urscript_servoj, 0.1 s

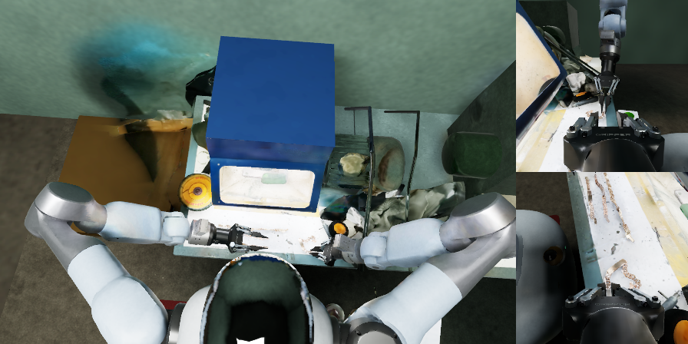R joints -139 -43 40 110 58 10 3, 277 -185 16, 11 50 -86, 98 -22 0, 10. L joints -15 -41 107 -101 -49 -35 10, 274 -18 120, 0 -95 -31, -100 1 -1, 33. Camera 17 8 1299, 39 1 -92, 7 -100 2
servoj([-2.4321, -0.7464, 0.7022, 1.9286, 1.0103, 0.1708, 0.0601]) # right
rq_move(231) # right
servoj([-0.2667, -0.7165, 1.8727, -1.7708, -0.8584, -0.6115, 0.1822]) # left
rq_move(175) # left

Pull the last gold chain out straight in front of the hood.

servoj([-2.2722, -0.8651, 0.7487, 2.0924, 1.2013, -0.1325, 0.0799]) # right
rq_move(246) # right
rq_move(173) # left
